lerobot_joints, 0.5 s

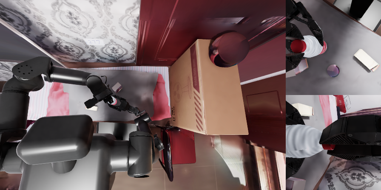R joints 11 -19 25 -68 0 -35 39, 265 -1 136, 37 89 -25, 92 -39 0, 61. L joints -84 12 -112 -97 -43 -51 -55, 261 -16 218, -1 -1 -100, 83 55 -1, 29. Camera 146 -196 1165, 16 -8 -98, 2 -100 8
{"right_j1.pos": 11.2, "right_j2.pos": -18.9, "right_j3.pos": 25.2, "right_j4.pos": -68.2, "right_j5.pos": -0.4, "right_j6.pos": -34.9, "right_j7.pos": 39.4, "right_grip.pos": 60, "left_j1.pos": -83.6, "left_j2.pos": 12.0, "left_j3.pos": -111.7, "left_j4.pos": -96.9, "left_j5.pos": -43.3, "left_j6.pos": -50.6, "left_j7.pos": -55.1, "left_grip.pos": 28}

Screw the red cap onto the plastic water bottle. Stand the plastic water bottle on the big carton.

{"right_j1.pos": 11.1, "right_j2.pos": -19.0, "right_j3.pos": 25.1, "right_j4.pos": -67.8, "right_j5.pos": -0.4, "right_j6.pos": -35.1, "right_j7.pos": 39.4, "right_grip.pos": 22, "left_j1.pos": -84.4, "left_j2.pos": 5.4, "left_j3.pos": -108.4, "left_j4.pos": -99.8, "left_j5.pos": -81.8, "left_j6.pos": -73.5, "left_j7.pos": -22.0, "left_grip.pos": 0}
